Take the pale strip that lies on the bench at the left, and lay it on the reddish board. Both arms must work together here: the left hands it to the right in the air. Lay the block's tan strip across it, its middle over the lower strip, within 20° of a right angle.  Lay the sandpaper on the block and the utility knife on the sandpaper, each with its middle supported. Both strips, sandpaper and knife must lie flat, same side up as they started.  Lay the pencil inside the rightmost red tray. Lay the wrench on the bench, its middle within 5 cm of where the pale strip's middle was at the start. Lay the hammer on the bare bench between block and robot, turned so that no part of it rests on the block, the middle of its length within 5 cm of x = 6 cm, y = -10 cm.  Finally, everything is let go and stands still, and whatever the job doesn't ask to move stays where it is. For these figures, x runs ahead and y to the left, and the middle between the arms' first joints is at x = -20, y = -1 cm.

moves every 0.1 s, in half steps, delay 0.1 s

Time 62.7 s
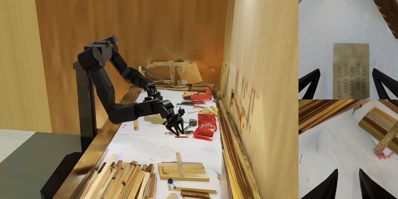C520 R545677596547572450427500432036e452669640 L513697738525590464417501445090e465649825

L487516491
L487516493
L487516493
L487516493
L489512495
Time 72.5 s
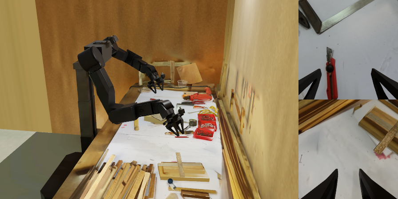C520 R545677596547572450427500432036e452669640 L521675774539588471440500420085e460614848

L497524549502494504500
L498526538
L495532549501492506500e475494511
L496524541502492504500e481498508
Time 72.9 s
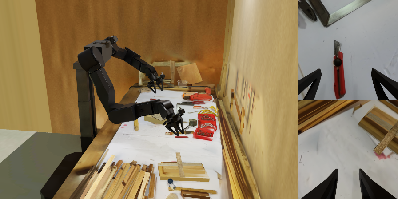C520 R545677596547572450427500432036e452669640 L521678782539588473442501419085e456611851

L498524522
L495526515
L496530521
L494530519
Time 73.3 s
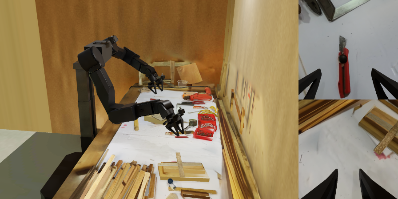C520 R545677596547572450427500432036e452669640 L521681784540588472443500418085e454611852

L494524517
L493524513
L493526509
L493530509
